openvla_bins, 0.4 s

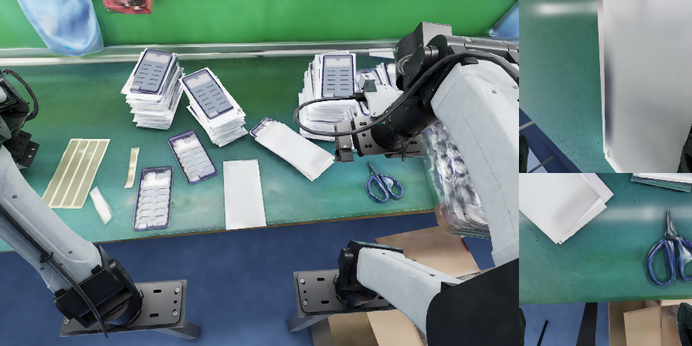R 198 -37 514, -7 29 95, 99 -8 10, 98. L -603 -37 601, -73 47 50, 67 35 65, 97. Camera 562, 4 -56 -83

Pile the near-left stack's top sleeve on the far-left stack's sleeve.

128 128 128 128 128 128 255 135 130 129 128 128 128 255
